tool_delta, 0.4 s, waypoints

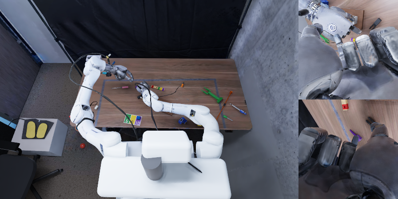R -70 1189 718, 28 93 26, 31 17 -94, 38, tips -54 -141 240, -50 -188 240, -25 -147 137, -3 -149 133, 15 -155 126. L -151 1003 704, 55 52 -65, 10 73 67, 30, tips -72 147 227, -72 185 227, -35 153 129, -16 156 127, 5 164 120. Camera 1321, -2 88 48, 100 2 0

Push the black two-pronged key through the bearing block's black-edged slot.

R454487518500527487503t500500500i500500500 L505500494498501499502t500501500i500499500r500500500
